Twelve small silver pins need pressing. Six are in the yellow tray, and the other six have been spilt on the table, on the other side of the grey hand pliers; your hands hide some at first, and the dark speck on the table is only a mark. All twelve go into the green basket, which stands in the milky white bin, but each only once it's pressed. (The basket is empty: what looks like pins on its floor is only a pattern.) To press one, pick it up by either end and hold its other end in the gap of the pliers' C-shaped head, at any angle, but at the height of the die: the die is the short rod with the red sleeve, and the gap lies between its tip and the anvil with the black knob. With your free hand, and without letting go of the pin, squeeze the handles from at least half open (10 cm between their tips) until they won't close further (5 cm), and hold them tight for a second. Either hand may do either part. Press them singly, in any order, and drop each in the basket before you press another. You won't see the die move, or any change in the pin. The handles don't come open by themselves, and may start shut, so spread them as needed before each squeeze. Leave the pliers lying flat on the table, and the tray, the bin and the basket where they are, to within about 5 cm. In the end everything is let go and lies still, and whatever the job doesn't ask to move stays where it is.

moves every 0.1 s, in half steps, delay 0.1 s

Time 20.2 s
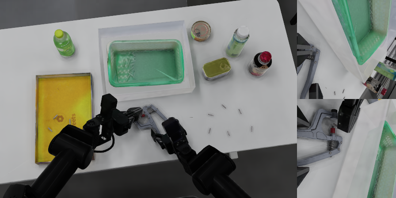C575 R512841320460564566585500552066e586771224 L493836331572550548568464436003e422761238

R501498496500500500488
R502498496500500500488
R502500496498500500488
R502500498498500500488
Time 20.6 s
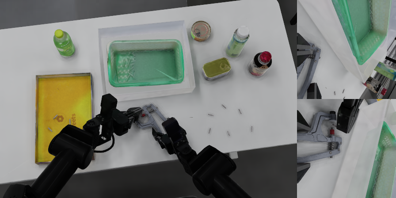C575 R512840319460564565585500552055e587771224 L493836331572550548568464436003e422761238

R502500498500500500494
R502500498500500500494
R500500500500500500494
R500500500500500500504
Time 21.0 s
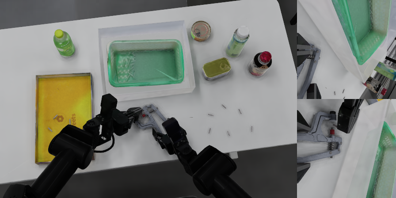C575 R512840319460564565585500553055e587771224 L493836331572550548568464436003e422761238

hold
R500500500500500500490 L502500496500500500490
L505500495
L504500497
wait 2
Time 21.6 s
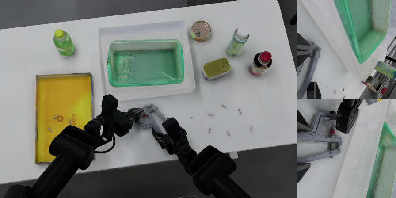C575 R512840319460564565585500553055e587771224 L494836330572550548568464436003e421761238

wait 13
R500500500500500500514 L496470498
R500500500500500500510 L492442497500498500497
R500500500500500500507 L492452501
R508484487 L490454503499492506498
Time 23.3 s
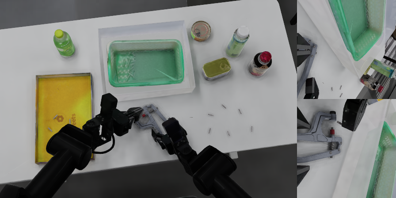C575 R512840319460564565585500552063e587771223 L493830330571550549569464437003e417759236

R515470476 L490442503497484510497
R518466472 L491426509501484508498
R508482483 L489438527499484508498
R503496494 L486446545499482510498
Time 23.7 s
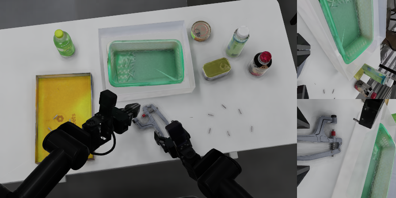C575 R514835315460564565585500552063e591770220 L491819330562556555577467446003e412756235

L487446553501484510498
L494458564501484508498
L492474576501482508498
L493482574499484508498
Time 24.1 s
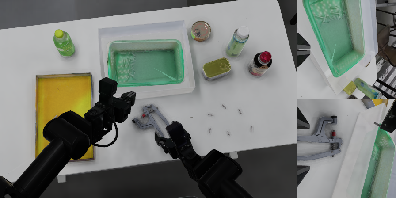C575 R515835315460564565585500553063e592770220 L487813341550562561586473457003e413755240

L492490576499484508498
L494498580501482508498e557502546
L497500572501482508498e559502542
L502518563499482508498
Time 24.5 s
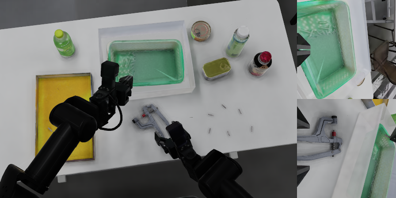C575 R515835315460564565585500553063e592770220 L484813355537566566593479468003e422755248

L501534557499482510498
L506536549497484508498
L508520531499492504498
L507516521500494502498
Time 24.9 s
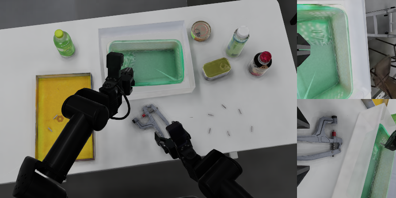C575 R515835315460564565585500553063e592770220 L484820364525569568597485480003e434755255

L504524517499492504498
L508524513499492504498
L510518513500494502498
L507514511
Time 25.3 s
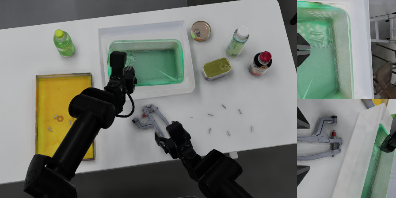C575 R515835315460564565585500553063e592770220 L484826367519570568598488485003e440754257

L507510511502498502498
L505508509502496502498
L507508509e512486516
L505508509500496502498e512484518
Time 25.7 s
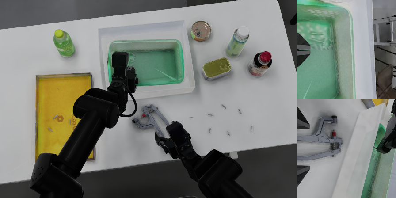C575 R515835315460564565585500552063e592770220 L484829368517571569599489488003e443754259

L498504512
L505498509
L507496505
L503494504
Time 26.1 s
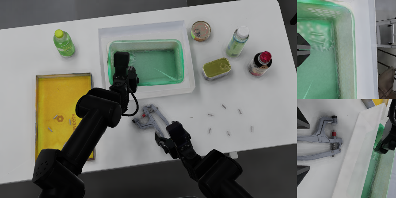C575 R515835315460564565585500552063e592770220 L484831369514571569599491489003e445752261

L503494504
L503494504
L503494504
L503496504
L504498502
hold
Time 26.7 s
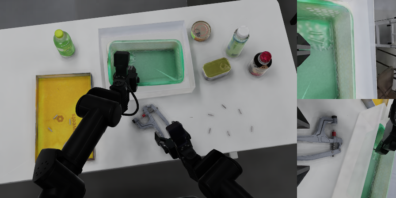C575 R515835315460564565585500552063e592770220 L484830369514571569599490489003e445752261

hold
hold
R500500500500500500460 L500500500500500500524
R500500500500500500460 L500500500500500500524
R500498500500500500460 L496472487496496499518
